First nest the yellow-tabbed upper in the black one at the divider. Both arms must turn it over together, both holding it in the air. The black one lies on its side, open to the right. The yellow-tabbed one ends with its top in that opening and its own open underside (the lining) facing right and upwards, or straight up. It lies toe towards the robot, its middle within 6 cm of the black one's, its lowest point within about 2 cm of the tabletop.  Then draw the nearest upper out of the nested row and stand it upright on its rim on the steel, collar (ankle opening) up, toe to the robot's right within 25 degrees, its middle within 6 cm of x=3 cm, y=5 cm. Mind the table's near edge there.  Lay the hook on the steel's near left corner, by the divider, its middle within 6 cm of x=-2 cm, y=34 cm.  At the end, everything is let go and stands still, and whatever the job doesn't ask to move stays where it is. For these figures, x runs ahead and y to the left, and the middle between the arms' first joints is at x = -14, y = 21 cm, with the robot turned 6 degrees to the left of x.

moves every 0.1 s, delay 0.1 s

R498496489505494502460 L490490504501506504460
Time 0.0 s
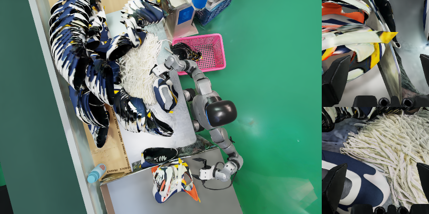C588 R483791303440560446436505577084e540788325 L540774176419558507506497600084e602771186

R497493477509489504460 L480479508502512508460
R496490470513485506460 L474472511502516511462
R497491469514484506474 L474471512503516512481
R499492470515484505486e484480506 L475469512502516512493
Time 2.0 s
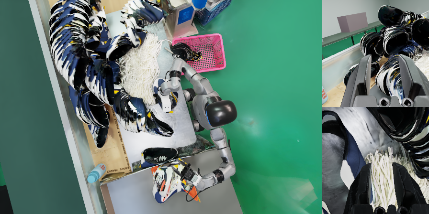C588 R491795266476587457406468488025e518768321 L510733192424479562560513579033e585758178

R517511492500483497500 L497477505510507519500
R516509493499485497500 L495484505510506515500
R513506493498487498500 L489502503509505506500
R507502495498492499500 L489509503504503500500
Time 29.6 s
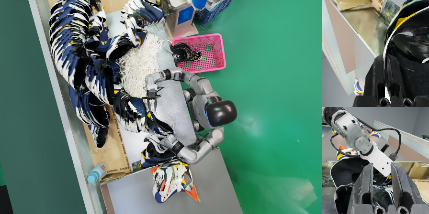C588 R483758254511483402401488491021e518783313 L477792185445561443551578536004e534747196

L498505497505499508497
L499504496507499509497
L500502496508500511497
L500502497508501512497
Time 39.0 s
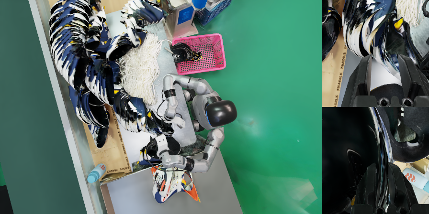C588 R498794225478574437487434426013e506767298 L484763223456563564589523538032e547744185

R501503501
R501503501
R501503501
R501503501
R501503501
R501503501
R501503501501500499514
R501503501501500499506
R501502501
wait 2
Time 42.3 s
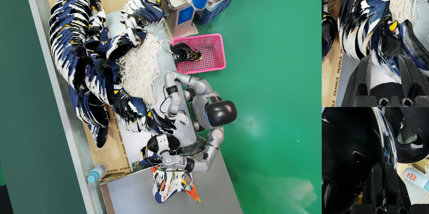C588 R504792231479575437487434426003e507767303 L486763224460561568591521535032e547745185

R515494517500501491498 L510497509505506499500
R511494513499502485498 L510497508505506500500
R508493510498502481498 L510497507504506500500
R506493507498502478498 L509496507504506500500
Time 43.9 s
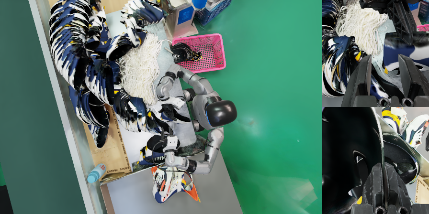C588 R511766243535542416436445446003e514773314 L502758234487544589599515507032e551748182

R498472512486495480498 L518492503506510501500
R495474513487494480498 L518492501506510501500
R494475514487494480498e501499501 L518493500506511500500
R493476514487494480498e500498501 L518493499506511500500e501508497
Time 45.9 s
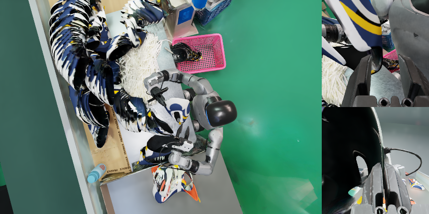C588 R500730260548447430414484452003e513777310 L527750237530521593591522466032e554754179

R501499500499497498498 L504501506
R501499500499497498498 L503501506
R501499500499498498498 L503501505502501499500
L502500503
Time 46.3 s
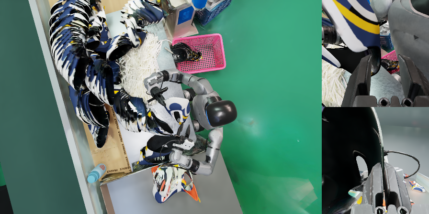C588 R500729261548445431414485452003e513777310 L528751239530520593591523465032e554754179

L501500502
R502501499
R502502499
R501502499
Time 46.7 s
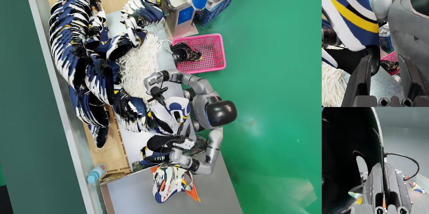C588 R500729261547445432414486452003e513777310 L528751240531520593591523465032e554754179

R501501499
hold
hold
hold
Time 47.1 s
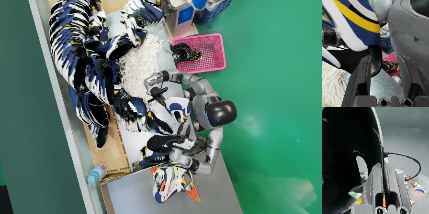C588 R500729261548445432414486451003e513777309 L528750240531519593591523465032e554754179

L494502497494496503494
L487503494489492507494
L482506491484488510500
L480508489484487510500
L482511489483488509500
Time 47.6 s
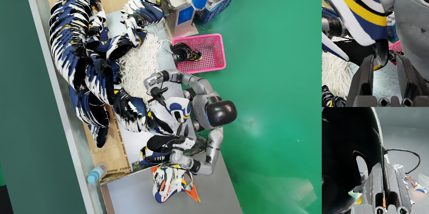C588 R500729261548445432414486451003e513777309 L525751238522531592592526470027e555751179

L482514489482489509500
L484517489480490509500
L485518488479491508500
L489520488478493508500
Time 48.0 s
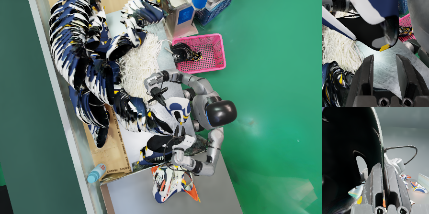C588 R500729261548445432414486451003e513777309 L520755235508551585592530474027e556748180

L492522489478495507500
L496524489478498507500
L499524488478499507500
L501525487478500507500
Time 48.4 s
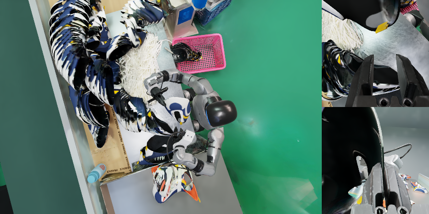C588 R500729261548445432414486451003e513777309 L519762233500571570590531469027e556746180

L503525486477500507500
L504526483478501508500
L505527481478502508500
L505527479478503508500
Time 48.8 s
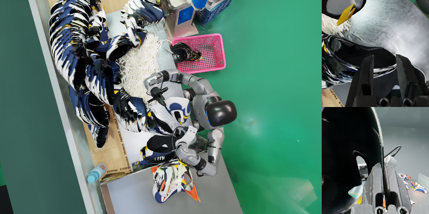C588 R500729261548445432414486451003e513777309 L521770229495586551586529459027e558745180

L504527480478504508500
L500526481478504507500
L497526482478503507500
L492524484478503507500e494492505
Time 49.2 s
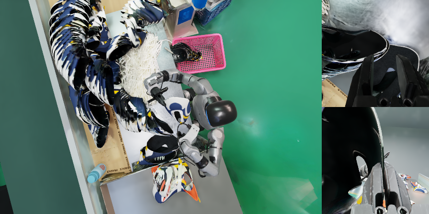C588 R500729261548445432414486451003e513777309 L523780223491595528581524447027e560745180

L490522486477503507500e490491507
L490521488478504506500
L490521488479504505500
L488517487480507506500
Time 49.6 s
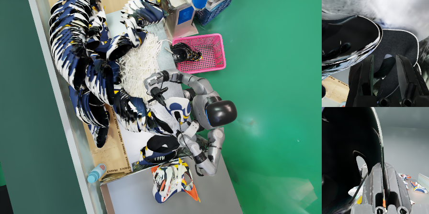C588 R500729261548445432414486451003e513777309 L521787220486599505576514436027e556743182

L487515486480508507500
L488512482481510506500e493492508
L489511479482512505500e497491506
L491509475484514502500
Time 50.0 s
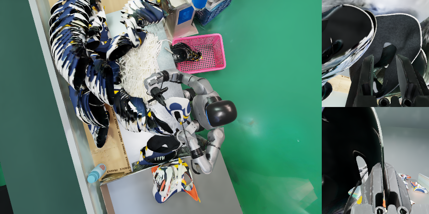C588 R500729261548445432414486451003e513777309 L518792216480597485567502426027e551741184

L493509473485515499500
L493505471487514497500
L494504471488512495500
L495504474491509494500
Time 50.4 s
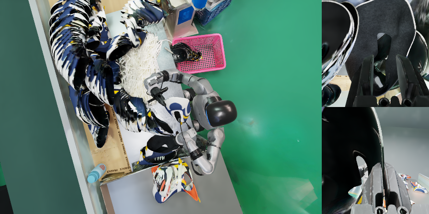C588 R500729261548445432414486451003e513777309 L517795208479594475552489416027e552741184

L496503478492507495500e502494502
L497502481494504495500e501492504
L497502483494503496500
L498504486496502496500
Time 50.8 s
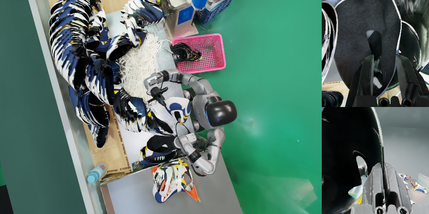C588 R500729261548445432414486451003e513777309 L516796202483594470544480412027e553740184

L497502488496502498500
L497501488496502498500
L497501488496502498500e499494504
L497501488496502498500e498493505
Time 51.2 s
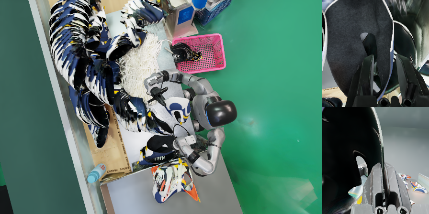C588 R500729261548445432414486451003e513777309 L516797199486594468541476412027e553739184

L497501490496501499500
L499502492
L497500494
L497499495
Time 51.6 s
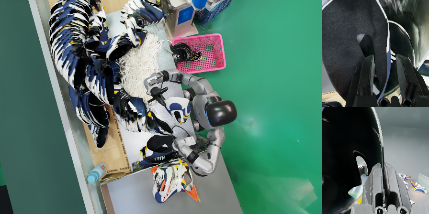C588 R500729261548445432414486451003e513777309 L516798198488593467538473412027e552738185

L497499496
L498499496
L498499496
L498499498
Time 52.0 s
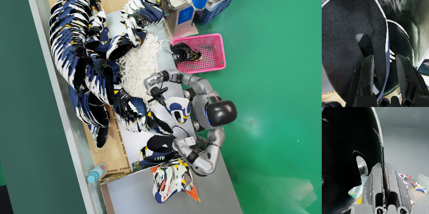C588 R500729261548445432414486451003e513777309 L516798197488593466538472412027e552738185

L499499499
hold
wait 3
L498507496501500502500
L496514493502500504500
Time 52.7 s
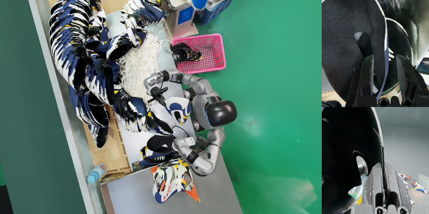C588 R500729261548445432414486451003e513777309 L515798196487593465539472412027e552738185

L496513495502500504500
L496512496
L496512496501500502500
L497510496
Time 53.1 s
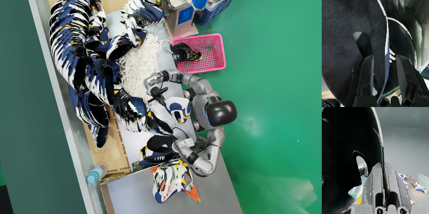C588 R500729261548445432414486451003e513777309 L514802194483593466540475412027e553740184

L496508496
L497507496
L497507497
L498505499
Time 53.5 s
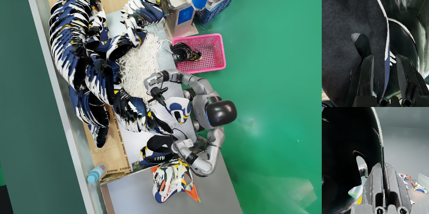C588 R500729261548445432414486451003e513777309 L513804193482593467541476412027e552741184

L499503500
L500502500501500499474
L501502500501500499474
L501502500501500499488
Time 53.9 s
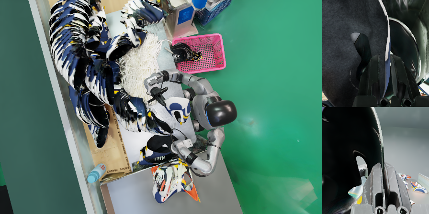C588 R500729261548445432414486451003e513777309 L512805192482592466541476412009e552742184

L501502502501501500495
L501501502501501500495
L501501502
L499499501501499500496
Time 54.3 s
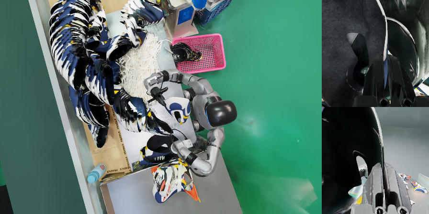C588 R500729261548445432414486451003e513777309 L512805192482592466541475412006e552742184

L498498500501498500496
L497498499501496500496
L496499499501495500496
L495500499501495501496
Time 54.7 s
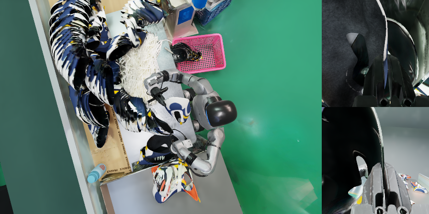C588 R500729261548445432414486451003e513777309 L512805192484593466542475413006e552742184

L495501499501495501496
L496500500501496501496
L497499501502498501496
L498499501
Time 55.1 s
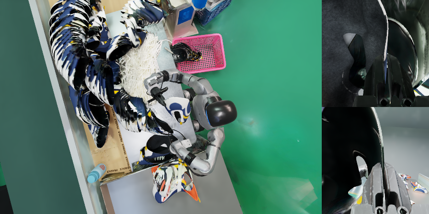C588 R500729261548445432414486451003e513777309 L512806191485593465545475414005e550742184

L498499501
L498499501
L498499501
L498499501
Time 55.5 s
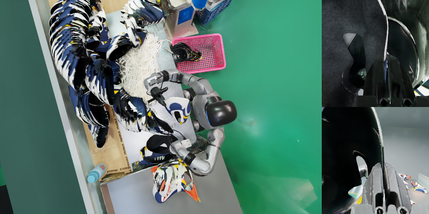C588 R500729261548445432414486451003e513777309 L511806191485593466545476414005e551742184

L498499501
L499499501
L499499500
hold
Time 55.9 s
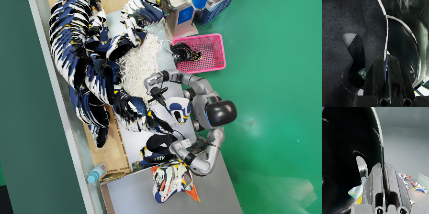C588 R500729261548445432414486451003e513777309 L511806191485593467546477414005e550742184

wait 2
L500498499497498500496
L500496499495496499496
L500496498493494499496
L500497497493494498496
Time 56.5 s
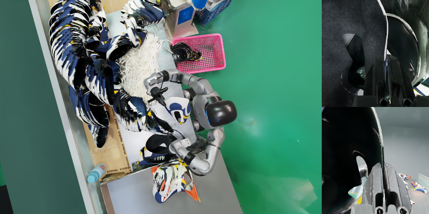C588 R500729261548445432414486451003e513777309 L511805192486592464548475416005e549742185

L500498497493494499496
L500499496494494499497
L501500496496496499497
L502500496497498499497
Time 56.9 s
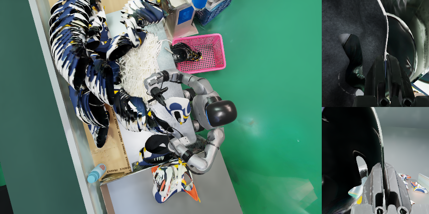C588 R500729261548445432414486451003e513777309 L510804192488590458552470420004e547741187

L502501496
L502501496
L502501497
L502501497
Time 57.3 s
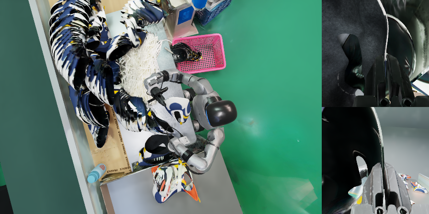C588 R500729261548445432414486451003e513777309 L510804192489590457553469421004e546741187

L502501497
L502501498
hold
hold
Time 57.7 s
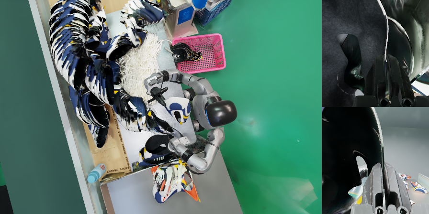C588 R500729261548445432414486451003e513777309 L511804191490589456553468422004e546741187

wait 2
L500496500498499499498
L500492500497498499498
L499491502495497498498
L498491503493496497498
L497492504491496497498e485489520
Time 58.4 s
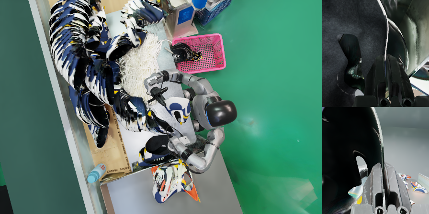C588 R500729261548445432414486451003e513777309 L511803191493587451553461424004e545741189

L497492503491495497498e485488522
L499495501492494497498
L501499500494493497498
L500500499496495498498
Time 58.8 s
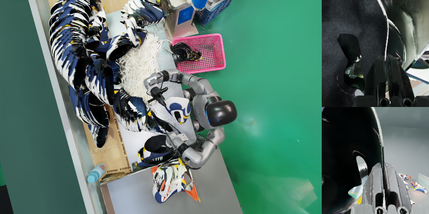C588 R500729261548445432414486451003e513777309 L510801193498581441553451431004e539738195

L500503498498496499498e495496510
L501503497e498495507
L501501498
L501500498
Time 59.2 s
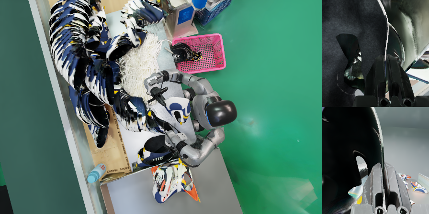C588 R500729261548445432414486451003e513777309 L510802192501579438553447434004e537738198

hold
hold
hold
hold
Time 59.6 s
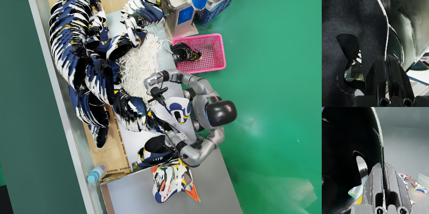C588 R500729261548445432414486451003e513777309 L510802192501579439554448434004e537738198

hold
hold
hold
L505499501501501501498
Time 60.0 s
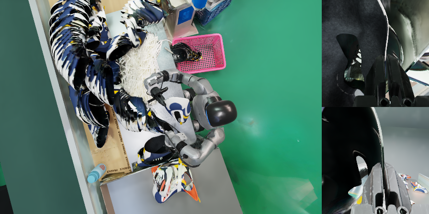C588 R500729261548445432414486451003e513777309 L510802192501579439554448434004e537737198

L512500503503502501498
L517502505503504500498
L518504505503504500498
L517504504502505500498
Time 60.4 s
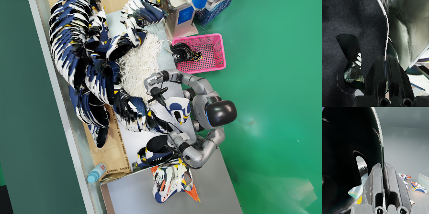C588 R500729261548445432414486451003e513777309 L514802193500581442555451432004e540736196

L517505504502505501498
L511504503501504500498
L505503501
L501501500500502500518
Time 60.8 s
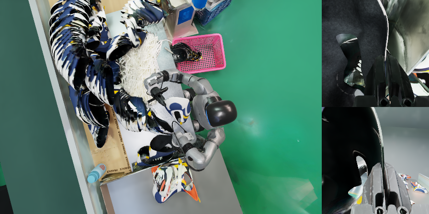C588 R500729261548445432414486451003e513777309 L519803194497583444553453429004e543735195

L500501500500502500518
L500501500500501500512
hold
L501502501
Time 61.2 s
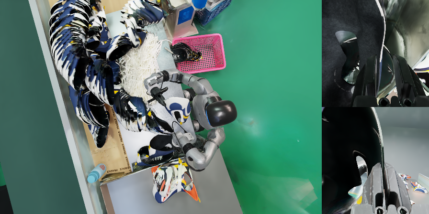C588 R500729261548445432414486451003e513777309 L518802194497583444553454429020e543735194

L501502501
hold
L500495508
L499489516
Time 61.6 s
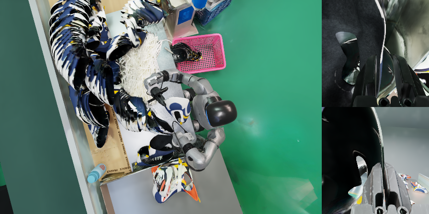C588 R500729261548445432414486451003e513777309 L518803194496583444552454429020e543735195

L495486520502498502500
L491487519504495505500
L483490514507491510500
L477491512509489513500e501493507
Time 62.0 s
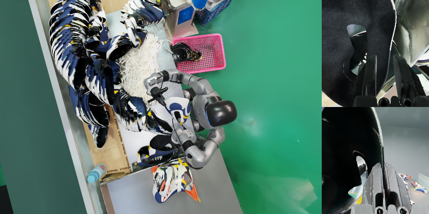C588 R500729261548445432414486451003e513777309 L516799200494583445555457429020e542733197

L472492510511488515500e501495505
L470493507511487516500
L470494506512486516500
L469493507512486517500
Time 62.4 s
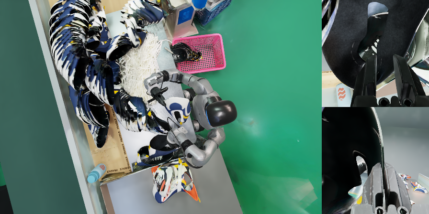C588 R500729261548445432414486451003e513777309 L506797203486587453570475433020e541732199

L470492508512485517480
L470492508511485516480
L471490508511485516493
L473489509511484515500
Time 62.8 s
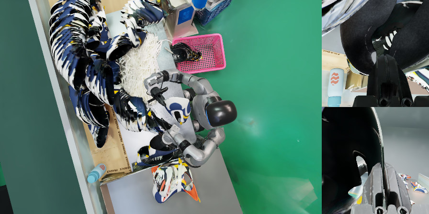C588 R500729261548445432414486451003e513777309 L497795205476589460583497444000e540734199

L474488509512483515500
L475488510512483515500
L475487509512483515500
L475487509512483515500
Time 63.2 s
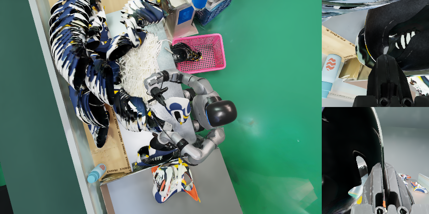C588 R500729261548445432414486451003e513777309 L488792207468588466590518461000e537735200

L475488507512483515500
L475489506512483515500
L476492503512483515500
L477495500512483515500
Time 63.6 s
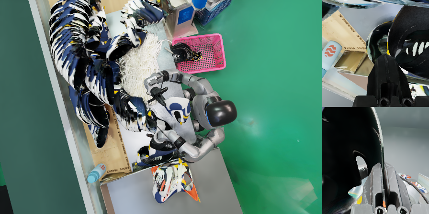C588 R500729261548445432414486451003e513777309 L480790209460586469591536482000e534738202

L478497497512483515500e492517497
L478498496513484515500e493519496
L476495495512484516500
L475493495511484517500
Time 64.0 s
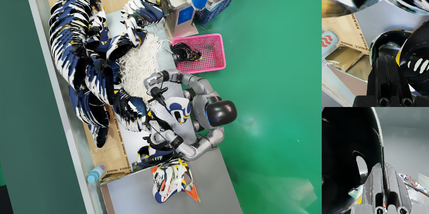C588 R500729261548445432414486451003e513777309 L473792208453584472586550506000e532744202

L477495495512484516500
L479498493513484515500
L481499492513484515500
L481498491513485515500
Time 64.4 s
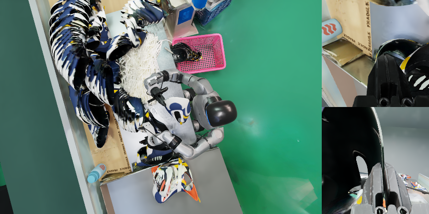C588 R500729261548445432414486451003e513777309 L466792205444579473573562529000e530750201

L484499493513486514500
L485500494514486513500
L486500493514486513500
L486500492514486513500
